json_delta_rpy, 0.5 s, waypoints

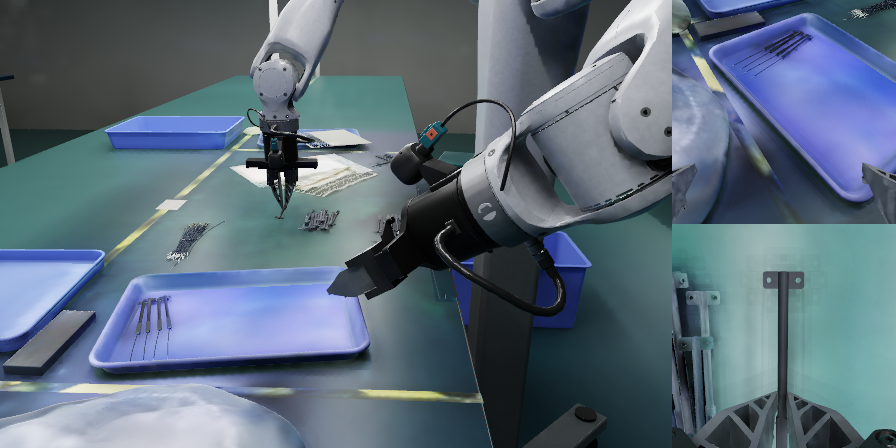R 422 -99 38, 0 0 -100, 100 0 0, 3. L 238 503 162, 69 -40 -61, -47 -88 4, 83. Camera 221 1009 398, 8 -94 -34, -100 -8 -1

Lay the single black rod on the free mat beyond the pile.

{"right": {"position": {"x": -1.4, "y": 0.3, "z": -24.1}, "rotation": {"roll": -0.1, "pitch": 0.0, "yaw": 0.0}, "grip": 0.00}}
